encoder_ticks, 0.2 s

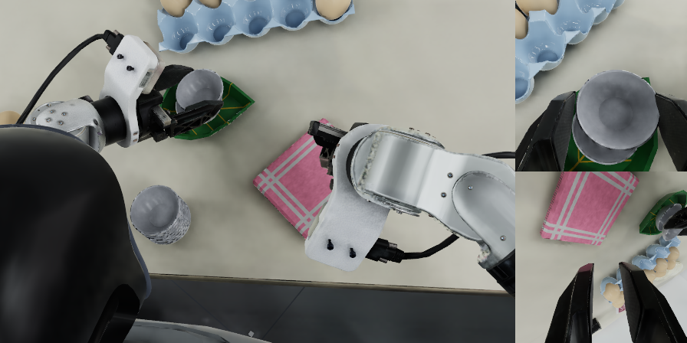R joints -34 -60 19 -34 -31 -25 70, 250 -88 107, 40 42 -81, 15 85 51, 19. L joints -35 41 -14 -3 -28 40 -27, 354 87 50, 61 -61 -51, -70 -71 1, 56. Camera -17 -195 727, 36 27 -89, 12 -96 -24
1663,1366,2265,1657,1698,1763,2846,19,1646,2512,1892,2019,1730,2503,1741,56

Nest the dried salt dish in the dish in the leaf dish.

1661,1364,2268,1657,1698,1764,2843,20,1653,2513,1896,2022,1733,2496,1742,45
